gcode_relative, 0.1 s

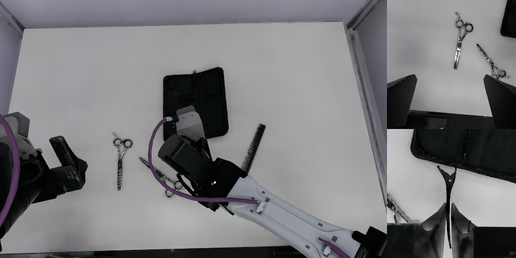R 295 4 75, 61 18 -77, 30 -95 1, 5. L 234 268 235, 65 1 -76, 18 -97 14, 87. Camera 152 0 761, 29 0 -96, -2 -100 0

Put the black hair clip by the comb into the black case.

T1 G91 G1 X13.7 Y3.9 Z-0.7 A0.0 B0.0 C-1.2 S0.0
